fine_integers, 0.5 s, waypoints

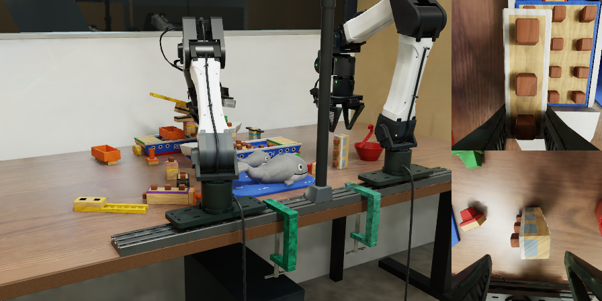R 214 -254 121, -1 1 -100, 12 -99 -1, 67. L 445 48 100, 2 -27 -96, -100 1 -3, 32. Camera -784 651 379, 86 -46 -24, -47 -88 0
21357,-25378,12095,-31287,-1925,196,6728,44464,4786,9991,20755,-21010,3122,3151

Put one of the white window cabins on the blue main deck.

21354,-25377,12106,-31288,-1926,188,6600,44410,4776,9127,20718,-20940,2888,1981
